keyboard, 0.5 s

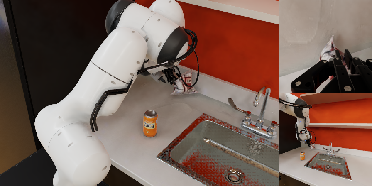R 149 732 1238, 22 91 35, -57 -17 81, 15. Camera 953, 0 54 84, 100 -1 0

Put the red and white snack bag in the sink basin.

> a1 r4 s3 e1
